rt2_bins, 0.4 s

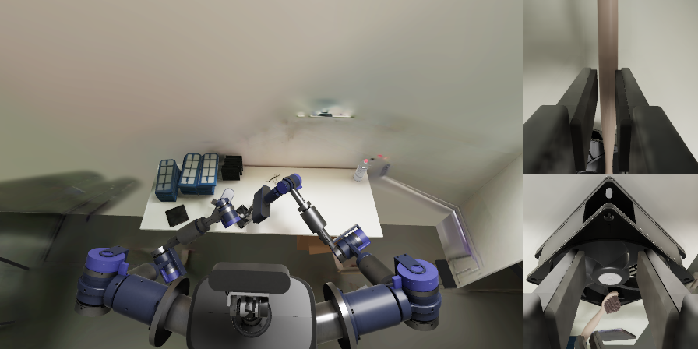R 466 71 47, 0 51 -86, -100 1 0, 29. L 491 200 62, 39 15 -91, 86 -41 31, 10. Camera -150 -33 1322, 56 3 -83, 4 -100 -1

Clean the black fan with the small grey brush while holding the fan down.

0 128 128 128 128 128 128 174 122 118 128 128 128 128 255
